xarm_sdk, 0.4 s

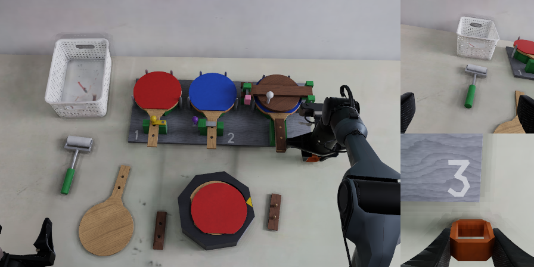R 426 -321 27, -1 0 -100, 2 -100 0, 35. L 175 313 169, 96 6 -29, 9 -99 11, 100. Camera -2 -50 946, 46 2 -89, 4 -100 0
right.set_servo_cartesian([425.6, -320.7, 27.0, -179.9, 0.4, 0.9])
right.set_gripper_position(302)
left.set_servo_cartesian([175.2, 313.5, 169.1, 159.6, -71.9, 24.7])
left.set_gripper_position(850)

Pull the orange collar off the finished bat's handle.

right.set_servo_cartesian([425.4, -320.7, 28.6, -179.9, 0.2, 0.9])
right.set_gripper_position(459)
